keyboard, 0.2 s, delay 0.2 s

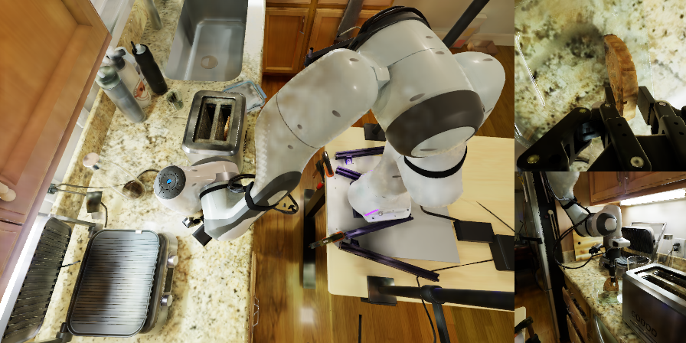R -160 784 195, 4 100 6, -70 7 -71, 28. Camera 859, 0 91 40, 100 0 0

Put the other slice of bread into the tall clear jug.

> x17
